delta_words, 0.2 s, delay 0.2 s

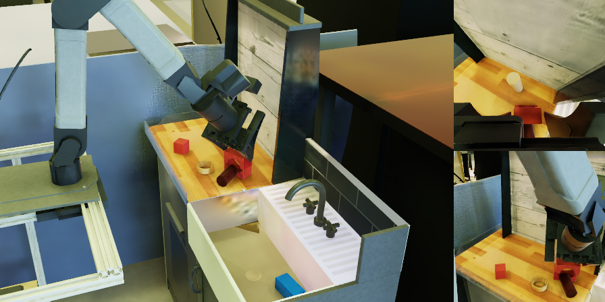R 22 608 1108, 47 70 53, 75 -1 -66, 74. Camera 761, 0 48 88, 100 0 0

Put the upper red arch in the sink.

R left 3 down 11 near 1 tipleft 2 close 1
